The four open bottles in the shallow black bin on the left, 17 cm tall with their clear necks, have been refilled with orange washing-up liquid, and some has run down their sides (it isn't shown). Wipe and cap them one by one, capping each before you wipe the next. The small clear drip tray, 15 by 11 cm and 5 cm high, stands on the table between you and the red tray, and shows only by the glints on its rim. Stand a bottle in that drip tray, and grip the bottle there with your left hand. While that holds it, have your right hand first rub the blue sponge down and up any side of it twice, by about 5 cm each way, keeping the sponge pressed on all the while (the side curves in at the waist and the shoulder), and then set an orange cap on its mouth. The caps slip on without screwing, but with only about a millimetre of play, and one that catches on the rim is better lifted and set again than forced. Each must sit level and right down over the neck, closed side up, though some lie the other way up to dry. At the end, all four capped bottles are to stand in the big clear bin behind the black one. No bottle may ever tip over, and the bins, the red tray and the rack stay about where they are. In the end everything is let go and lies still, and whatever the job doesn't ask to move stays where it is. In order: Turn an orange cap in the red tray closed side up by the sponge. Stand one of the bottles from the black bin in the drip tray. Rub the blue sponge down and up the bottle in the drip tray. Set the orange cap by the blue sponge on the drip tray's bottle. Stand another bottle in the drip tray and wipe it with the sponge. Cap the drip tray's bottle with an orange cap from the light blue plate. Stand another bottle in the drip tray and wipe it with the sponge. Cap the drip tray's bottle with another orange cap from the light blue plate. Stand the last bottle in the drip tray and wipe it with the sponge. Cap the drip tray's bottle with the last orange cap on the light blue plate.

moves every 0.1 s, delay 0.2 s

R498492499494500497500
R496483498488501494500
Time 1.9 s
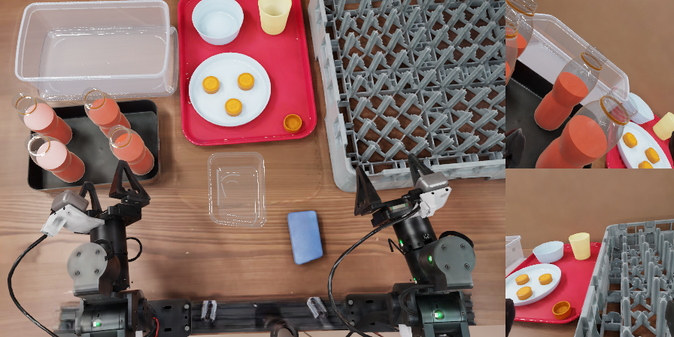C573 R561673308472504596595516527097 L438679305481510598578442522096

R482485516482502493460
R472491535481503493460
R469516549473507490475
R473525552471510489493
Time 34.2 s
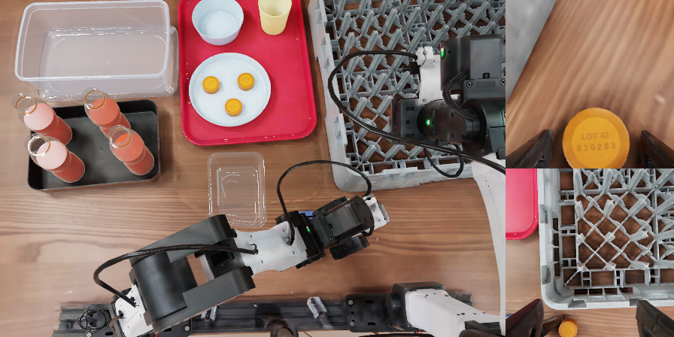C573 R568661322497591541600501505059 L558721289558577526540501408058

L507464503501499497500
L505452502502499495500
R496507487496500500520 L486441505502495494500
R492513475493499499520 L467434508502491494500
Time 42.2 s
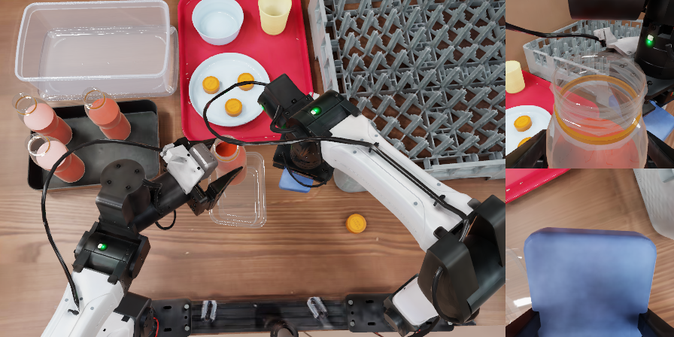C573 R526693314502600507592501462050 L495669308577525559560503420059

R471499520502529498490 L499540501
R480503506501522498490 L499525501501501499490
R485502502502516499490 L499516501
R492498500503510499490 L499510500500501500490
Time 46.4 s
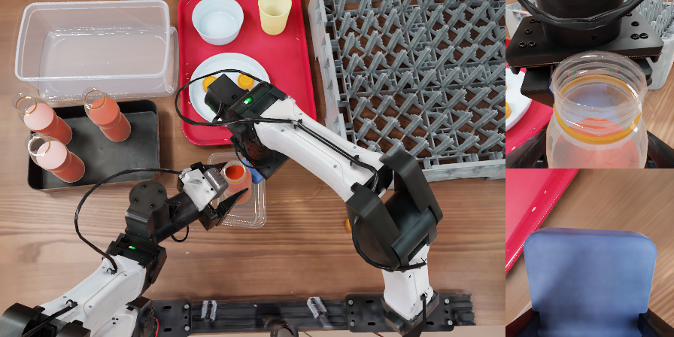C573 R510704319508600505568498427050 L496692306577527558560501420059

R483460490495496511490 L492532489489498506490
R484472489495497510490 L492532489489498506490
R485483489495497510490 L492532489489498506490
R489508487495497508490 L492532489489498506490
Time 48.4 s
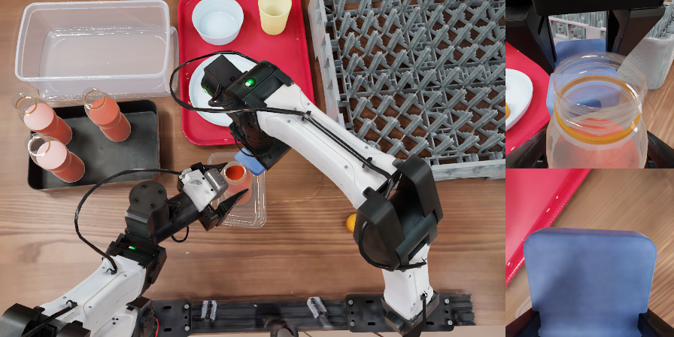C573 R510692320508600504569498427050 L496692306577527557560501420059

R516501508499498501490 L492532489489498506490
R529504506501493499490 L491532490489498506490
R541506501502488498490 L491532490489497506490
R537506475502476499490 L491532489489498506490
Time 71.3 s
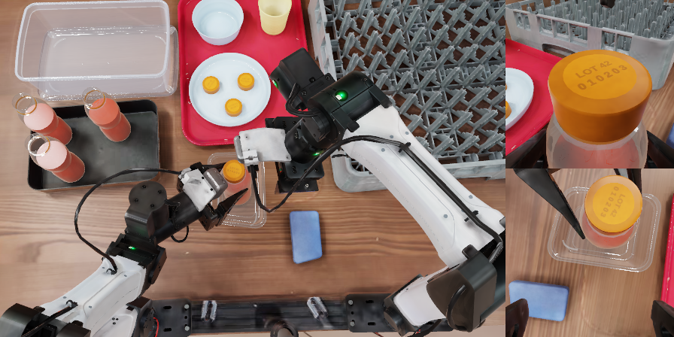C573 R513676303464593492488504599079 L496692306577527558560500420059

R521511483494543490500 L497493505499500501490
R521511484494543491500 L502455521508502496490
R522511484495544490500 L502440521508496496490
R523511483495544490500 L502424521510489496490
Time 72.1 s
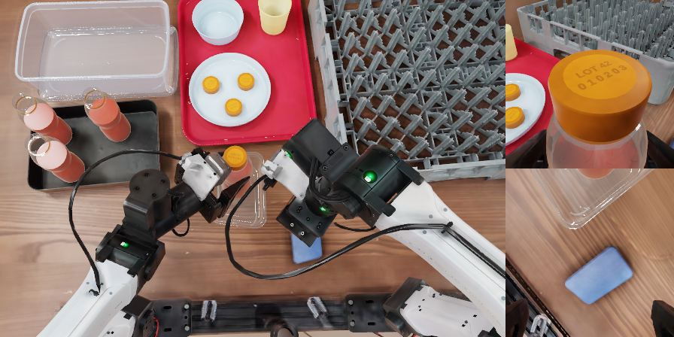C573 R524680289476597505558511581079 L497682308572532562566498425059

R516519494497545490500 L415449578508447495490
R513522498498544490500 L413462578505450497490
R510519501499540491500 L417460575507454497490
R507517504499536492500 L419455573509455497490
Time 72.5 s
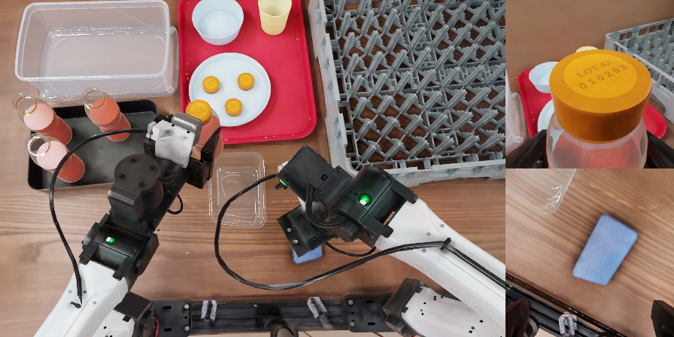C573 R529684283488599507588507546079 L479664325534529590594500465059

R505514505500528494500 L418454571509456497490
R505513505500521494500 L416455569509455498490
R505509505501513495500 L415457567509455498490
R504508505501507495500 L414458564508454499490
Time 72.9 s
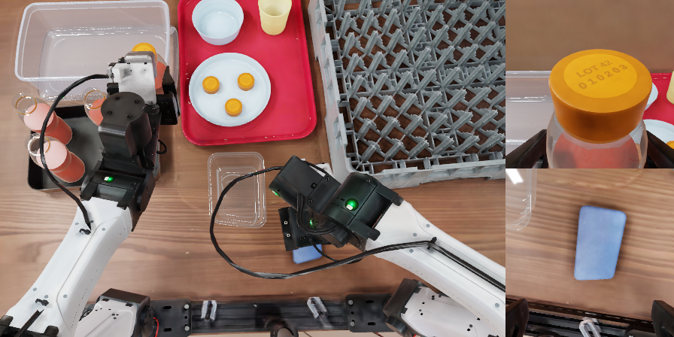C573 R530688282494600508599504515079 L456661349492530595600501508059

R503507505501503495500 L413458561508454499490
R503507505501502495500 L413457559509453499490
R503507505501501495500 L413458555510453500490
R503506505501501495500 L414458552511452500490
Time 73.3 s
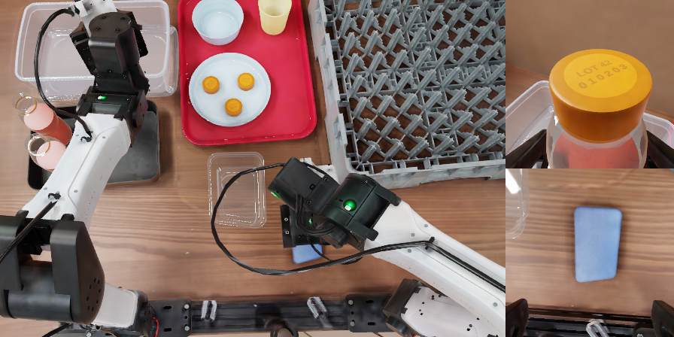C573 R530688282495600508600504507079 L433658372453531582587503549059

R503507504501500495500 L431491534510461501490
R504507504500500495500 L448522518511471502490
R504507505500500495500 L468548503506482502490
R504506505500500495500 L480557500504490502490
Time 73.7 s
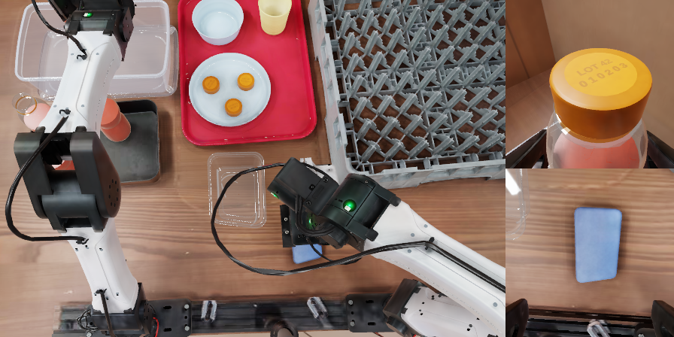C573 R530688282495600508600504507079 L412659391424530558562503579059

R504506505500500495500 L485554496502494501490
R504506505501500495500 L487551495499495501490
R504506505501500495500 L487535496499496501490
R504506505501500495500 L487520497501496501490
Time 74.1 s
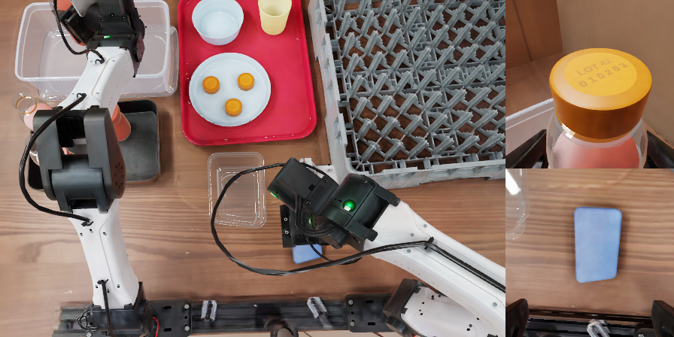C573 R530689282495600508600504507079 L409680393420527554556500583059

R504506505500500495500 L487514497500497501490
R504506505500500495500 L488515496498497501490
R503505504501500496500 L494542493489500499490
R503503504501500497500 L500570489481503498490
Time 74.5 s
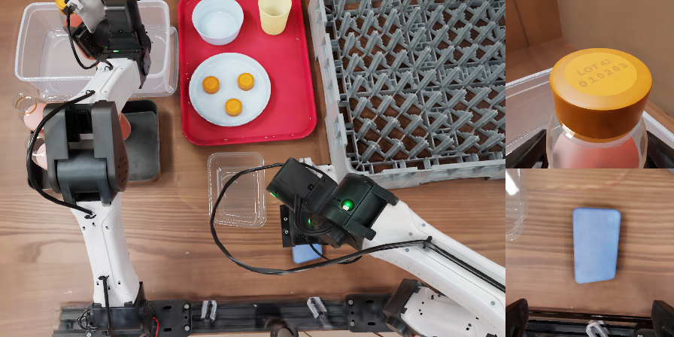C573 R531689282496600508600503507079 L410690392420528553556502583059

R503503504501500497500 L499568490482503498490
R502503503 L499565490483503498490
R502504503 L498565490483503498490
R502504503 L498565490483503498490
R502503503 L498565490483503498490
R502503503 L499565490483503498490
R502503503 L499565490483503498490
R502503503 L498565490483503498490
R502503503 L498565490483503498490
R502503503 L498565490483503498490
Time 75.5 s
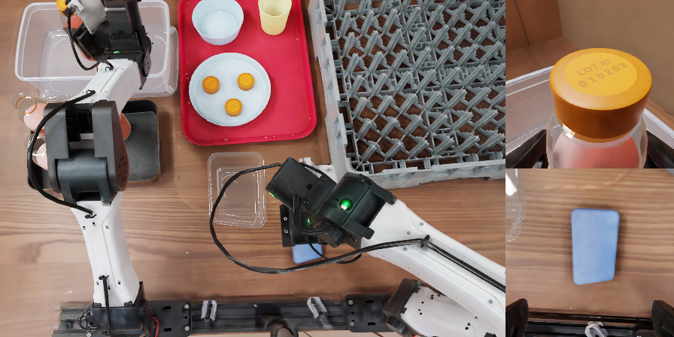C573 R531689282497600508600502506079 L410691392420528553556501583059

R502502502 L499565490483503498490
L498565490483503498490
L499565490483503498490
L499565490483503498490
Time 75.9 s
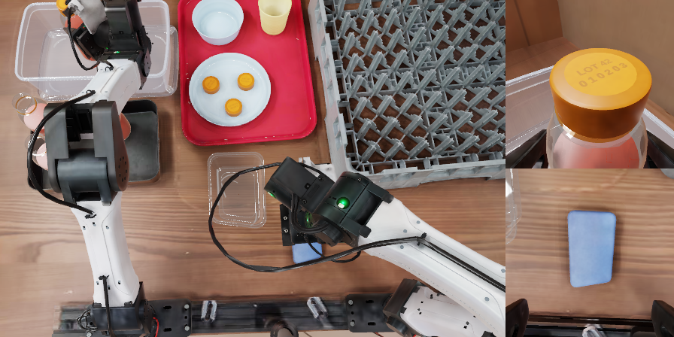C573 R531690283499600509600500506079 L410691392420528553556501583059

R500505501 L499518497494501499490
R500509501 L500471505506499501490
R501515500 L500473505506499500516
R502518499 L498476504504500500516
R502519499 L497476504505499500511
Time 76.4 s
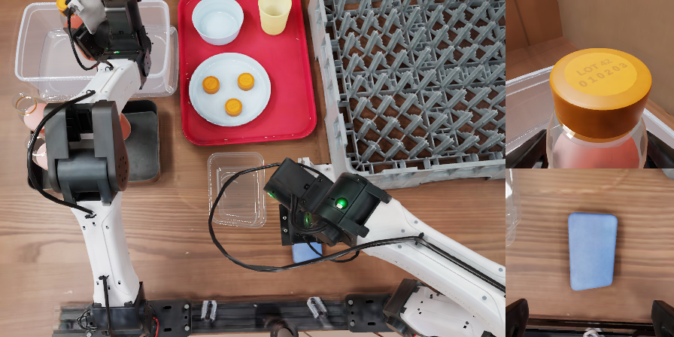C573 R531692283499600509600501506079 L410691392420528553556502583061

R502519499 L497475504505499500500
R501519499 L498472503504499500500
R502520499 L498469502503500500500
R502517499 L500457501505500501500
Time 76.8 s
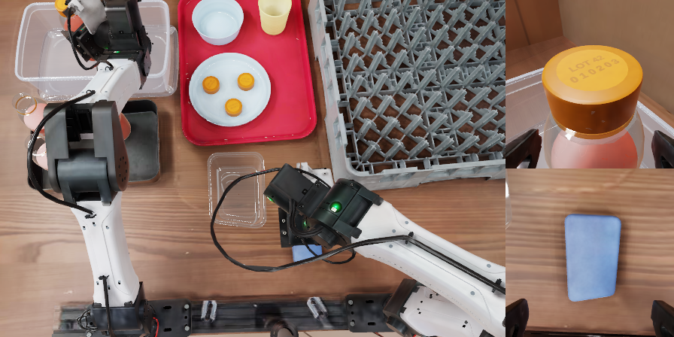C573 R531698283499600510600501506079 L410691392420529553556502583074

R502515499 L502445501506499501500
R501510500 L508424496507499500500
R501508499 L513407493508499500500
R501504500 L519413477507504500506
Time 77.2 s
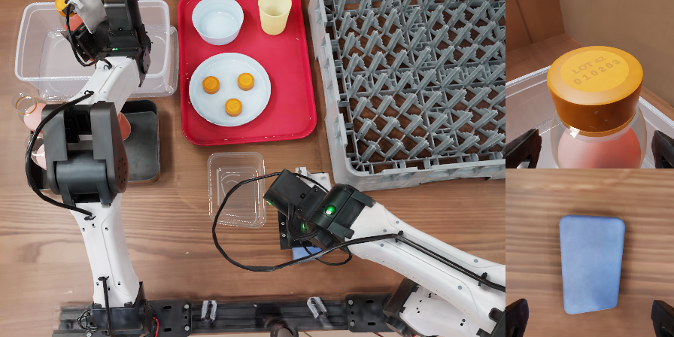C573 R531704283499600509600500506079 L410689391421532552556506582074

R501502500 L523428463504509499506
L523456442499514498500
L524480434497518497500
L525493429495521496500
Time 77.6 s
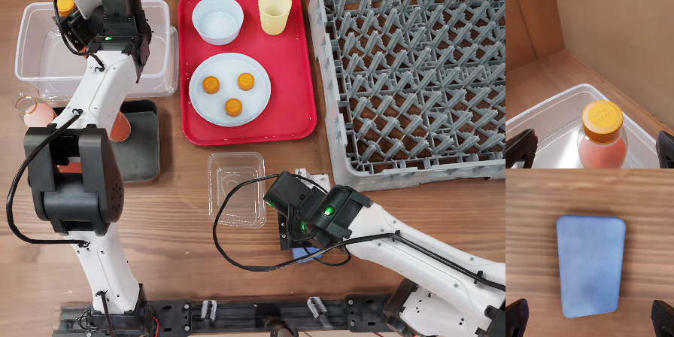C573 R531705283499600509600500506079 L416670385423531556560504580079

L526496429494522496500
L527493429495523496500
L528494430495523496500
L529496430495523496500
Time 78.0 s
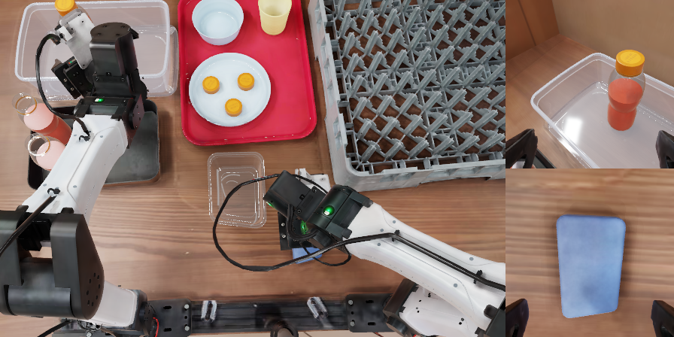C573 R531705283499600509600500506079 L425668357437539567574505567080

L530497431496523496500
L518504451498518496500
L507511472500513496500
L502519495498508498500
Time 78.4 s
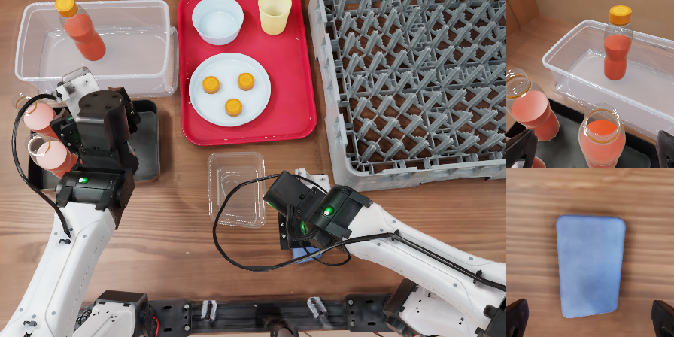C573 R531705283500600509600500506079 L432667331455546576587503550080

L499521506497505500500
L498511507498503501500
L497509503497502501500
L496503500
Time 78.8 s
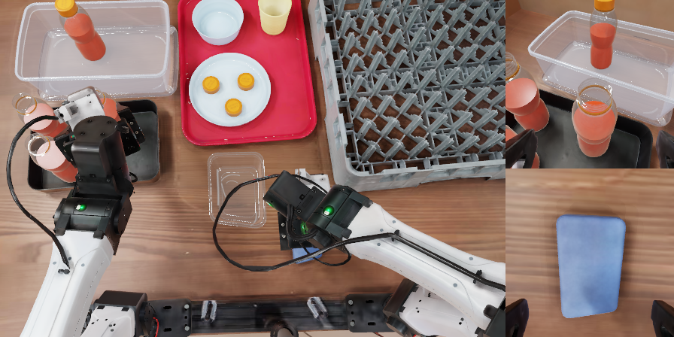C573 R531705283500600509600500507079 L435672329463547580591500542080

L496501500
L496501500
L495501500
L495501500
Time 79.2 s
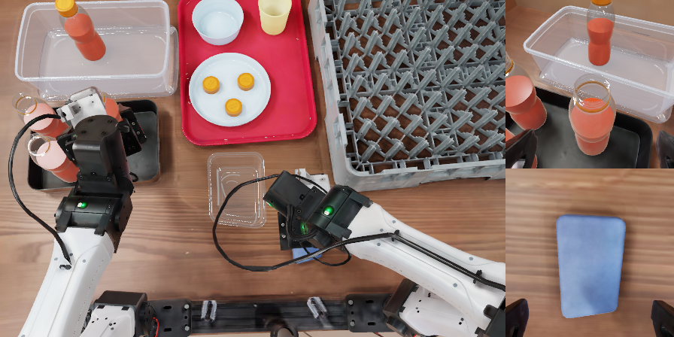C573 R531705283500600509600500507079 L435673329464548580591500541080

L495501500
L495501500
L495501500
L495501500
L497501500
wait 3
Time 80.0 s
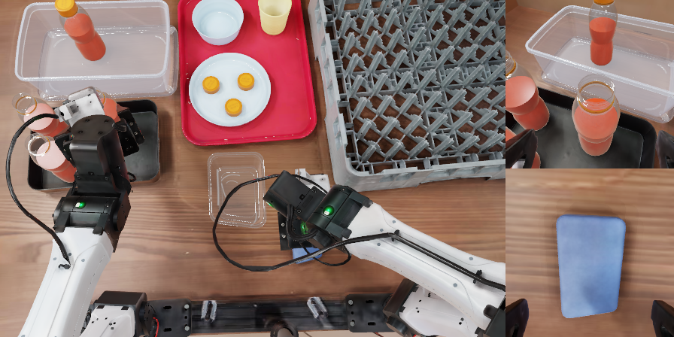C573 R531705283500600509600500507079 L434673329464548580591501541080

R501510502 L498508506502500501500
R502519504499499500500 L496516512504500502500
R504529502 L493529517504500503500
R504533501 L491536519504500504500
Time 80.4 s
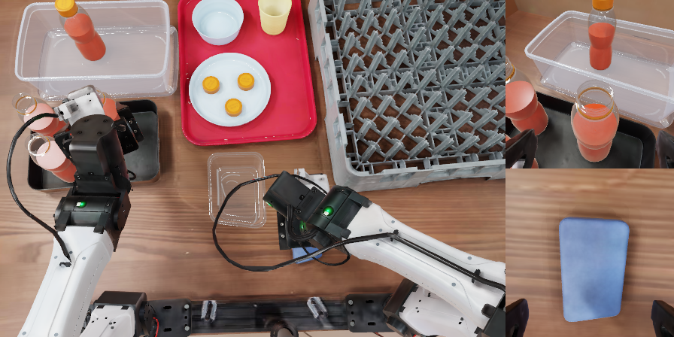C573 R531707284499600510600501507079 L433673331463545582591500541080

R504530499 L491538518504501504500
R504525499 L492538516503501505500
R503517499 L494533513502501504500
R502512499 L496530511501502504500
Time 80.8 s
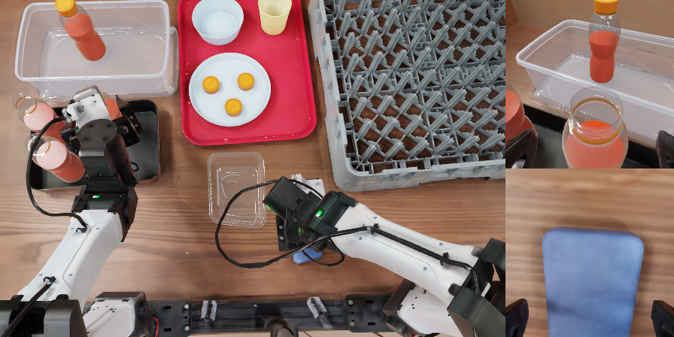C573 R531717284499600509600500508079 L430682338460534585591499542080

R501506500 L497521507
R501502500 L498516505500501502500
R501500500499501501491 L500508503500501501491
R500500501499501501491 L501505501499501500491
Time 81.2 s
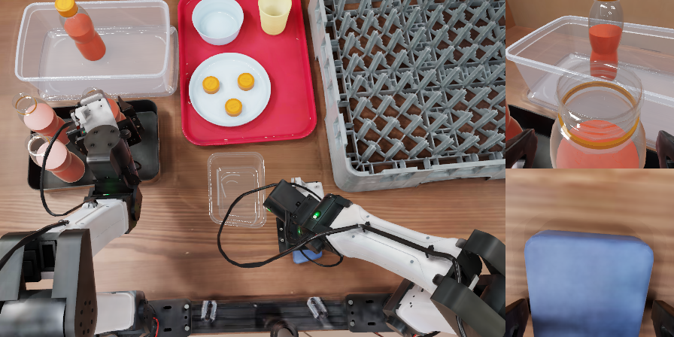C573 R532721284500600509600499509079 L428691342460530587591501542080

R500500501499501501482 L501503500499500500482
R500499501500501501482 L501502500500500500482
R500499501499501501482 L501502500500500500482
R500500501499501501482 L501502500499500500482
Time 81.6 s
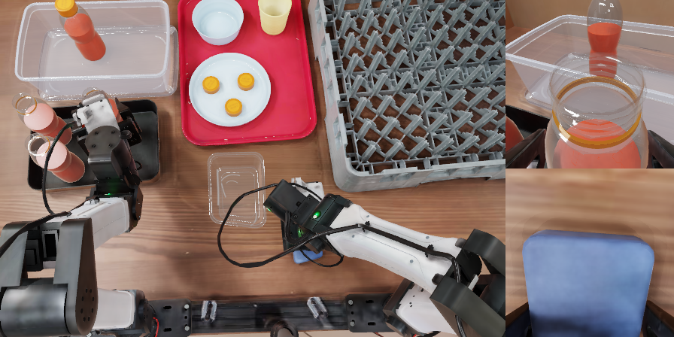C573 R532722284500600509600499509064 L428692343460529587591501541064

R499499501499501501482 L501502500499500500491
R499499500499501501482 L500502500499500500491
R499499500500501501491 L501502500499500500491
R499499500500501501491
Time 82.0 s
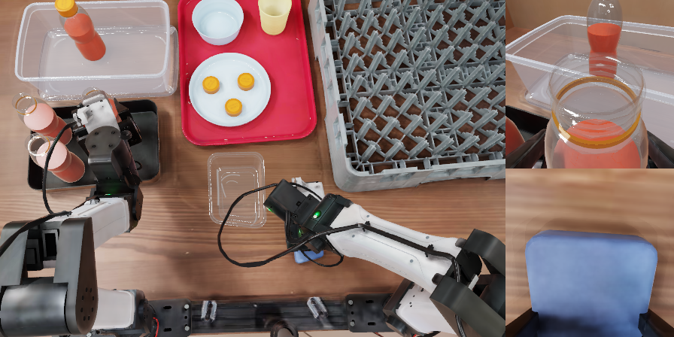C573 R532722284500600509600499509050 L428692343460529587591501541059

R495491504501501503491 L500472505504499500490
R490483509502501504490 L500442511509499500490
R490479508502501505490 L501419509510498500490
R489475509503501505490 L502398510514498500490
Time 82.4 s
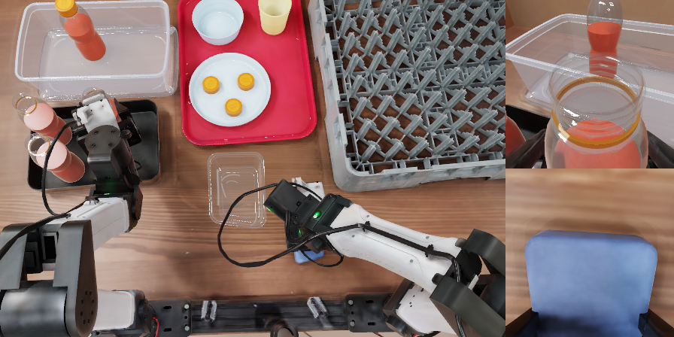C573 R532722284500600509600499509050 L428692342460531586591503541059

R491472507503501505490 L514391504517505500490
R491470507502501505490 L526399498516511500490
R491461507503501505490 L545434485511523500490
R491453507503501505490 L558463477507532500490
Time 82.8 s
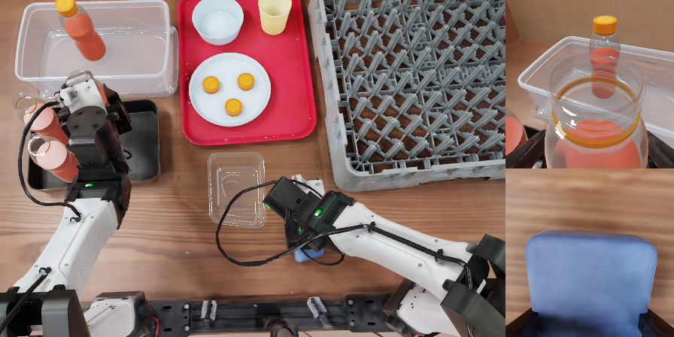C573 R532717284500600509600499509050 L428674342461532586592503540059

R491450512503501506490 L567475472506538500490
R491450516503502507490 L572485468504541500490
R495460526503511505490 L575484468505542500490
R498467534502519504490 L576480466506543499490
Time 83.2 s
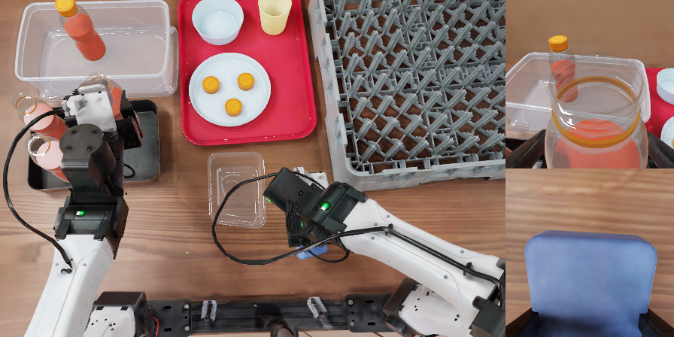C573 R532706285500600508600499508050 L443666334487531594599502513059

R500475542502523503490 L576480464506543499490
R501481546501525502490 L575481462506543499490
R499483546501525502490 L575472461508543498490
R496482546502525502490 L573464460510543498490
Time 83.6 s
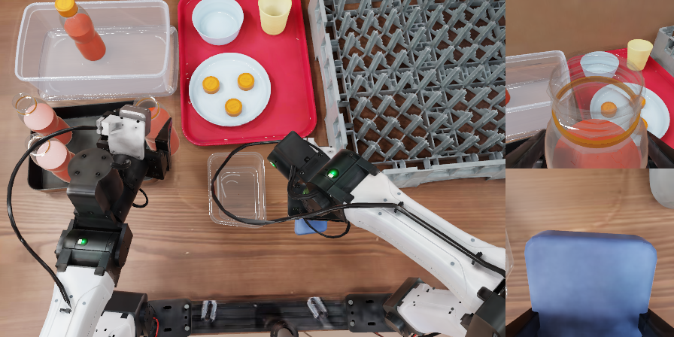C573 R532698294500600510600501494050 L461666325521531593598500478059

R490482544502525502490 L568479461508543498490
R487482543502526502490 L564492462506543498490
R480483541502526502490 L550510471504531498490
R476483538502526502490 L539526477502520497490
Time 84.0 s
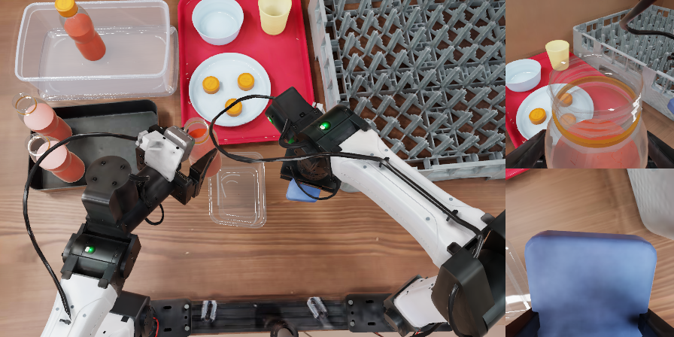C573 R530694310502600509595500469050 L484665314561530574577500436059

R471484536502526502490 L523541484500511498490
R468484534502526502490 L513548491500506498490
R472493522502524501490 L507544494500504498490
R476502510501522500490 L506539494499504498490
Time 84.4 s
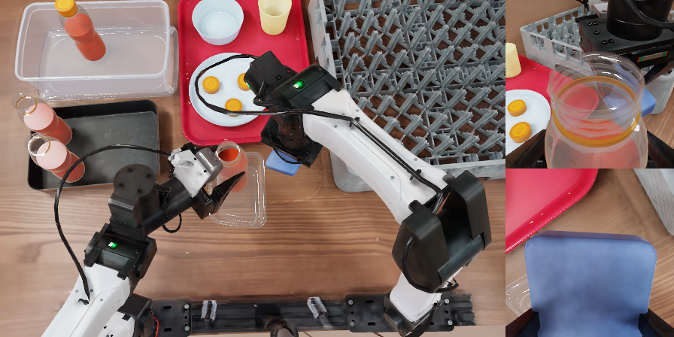C573 R522691321504600507585500447050 L495677309574527561563501422059

R483504498500517499490 L506525494499504498490
R487502497501514500490 L506515495500504498490
R492497499502509500490 L505508495499504499490
R495495501502506501490 L504508495497503500490
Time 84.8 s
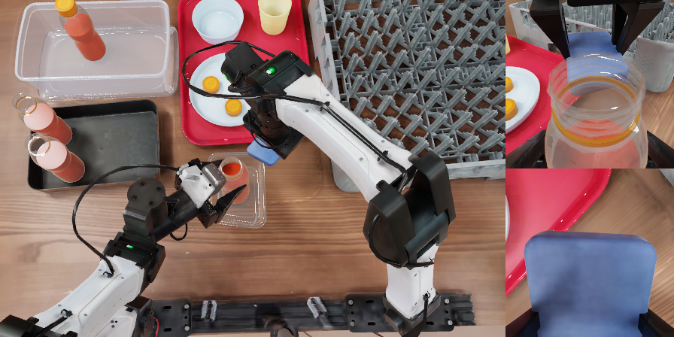C573 R516693325506600506575499434050 L495691307575528560562500422059

R497495502502504500490 L499524489491500503490
R497495502 L495540484485498506490
R497495501 L495539485485498506490
R496495501 L495534485486498506490
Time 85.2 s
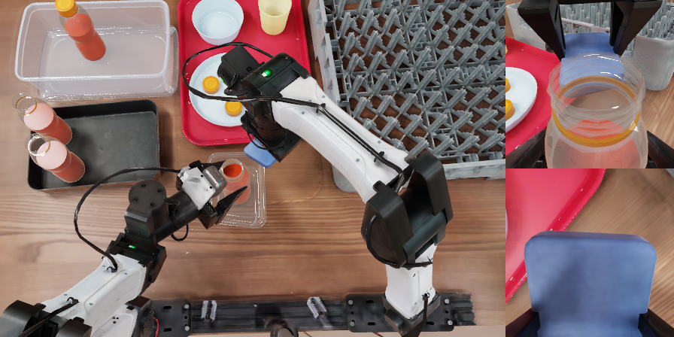C573 R515693324507600505570499429050 L496692307576527559561500421059

R496495501 L495533486487498505490
R496495501 L495533486487498505490
R497495502 L495534486487498505490
R497495502 L495533486487498505490
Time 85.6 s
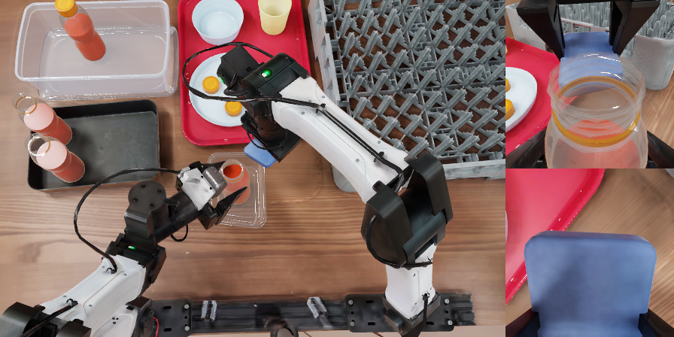C573 R515693324507600506570499428050 L496692307576527559561501421059

R497496501 L495533486487498505490
R497496501 L495533486487498505490
R497496501 L495533486487498505490
R498496501 L495533486487498505490
R498496501 L495533486487498505490
R498496501 L495533486487498505490
R498496501 L495533486487498505490
R498496501 L495533486487498505490
R498496501 L495533486487498505490
R498496501 L495533486487498505490
R498497501 L495533486487498505490
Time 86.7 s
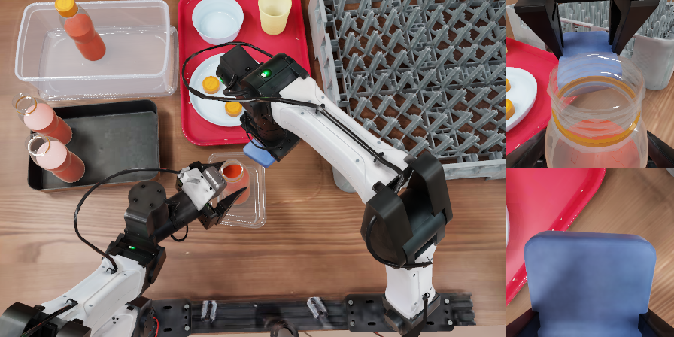C573 R514693324507600506569499428050 L496692307576527559561501421059

R498498501 L495534486487498505490
L495533486487498505490
L495533486487498505490
L495533486487498505490
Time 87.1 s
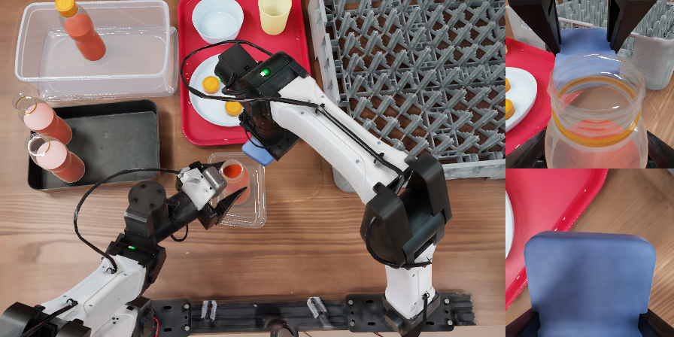C573 R514692324507600507569500428050 L496692307576527559561501421059

L495533486487498505490
R486497490496499504490 L495533486487498505490
R473494480492498508490 L495533486487498505490
R468494476493498508490 L496533486487498505490
R470496476494499507490 L496533486487498505490
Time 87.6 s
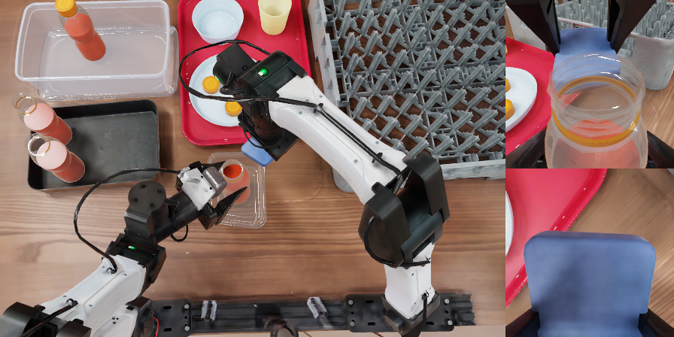C573 R512691323507600506569499428050 L496692307576527559561501421059

R484514482495501504490 L495533487487498505490
R489530482494500504490 L494533487487498505490
R490544479493499503490 L495533487487498505490
R492548475491498502490 L496533486487498505490
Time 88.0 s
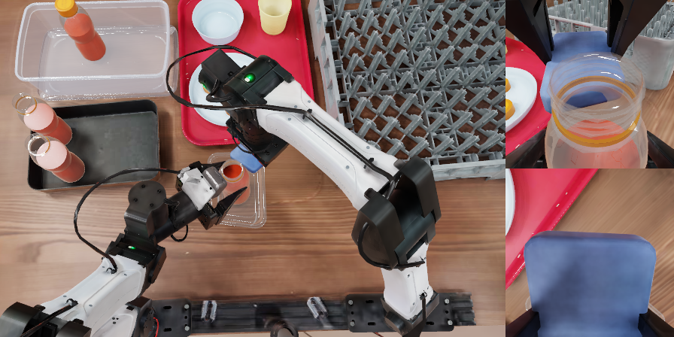C573 R508691321506600505569500428050 L496692307576527559561501421059

R491543474490498503490 L496533486487498505490
R491541473490498503490 L495533487487498505490
R491532474490498503490 L494533487487498505490
R492523475490497503490 L495533487487498505490
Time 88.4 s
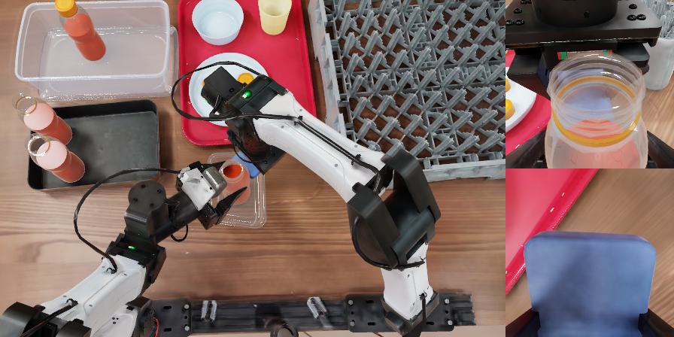C573 R508703321506600507569501427050 L496692307576527559561501421059

R491495483492497505490 L496533486487498505490
R490472488494497506490 L496533486487498505490
R489460491495497507490 L495533487487498505490
R488454493496497509490 L494533487487498505490
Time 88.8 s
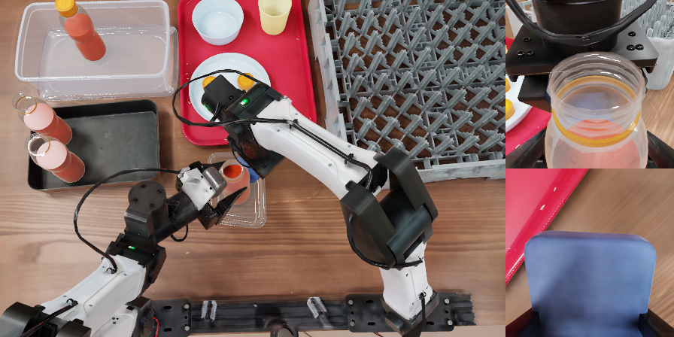C573 R508707320506600506568500427050 L496692307576527559561501421059

R485458491495497511490 L494533487487498505490
R484461489495496511490 L496533486486498505490
R484472488495497511490 L496533486486498505490
R484482488495497510490 L495533487487498505490
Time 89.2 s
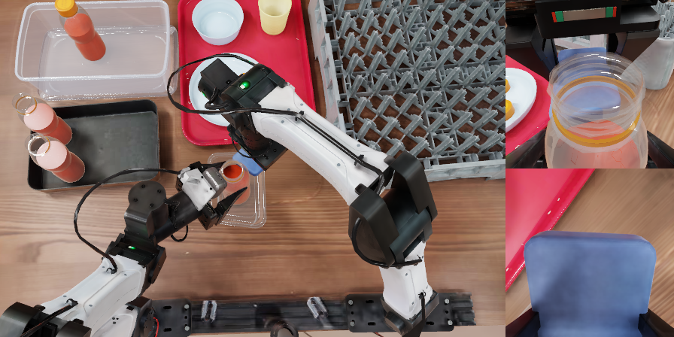C573 R509696320510599505568497427050 L496692307576527559561501421059

R489506487494497509490 L495533487487498505490
R492525486494497507490 L495533487486498505490
R493539481493497505490 L495533487486498505490
R493547476491498504490 L496533487487498505490
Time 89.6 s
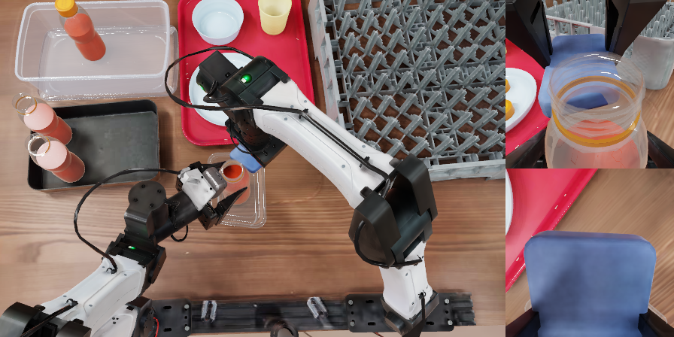C573 R508692321507600506569499427050 L496692307576527559561501421059

R492543474490498503490 L496533486487498505490
R491539473490498503490 L495533486486498505490
R490529475491498504490 L495533487486498505490
R491522476491498503490 L495533487487498505490
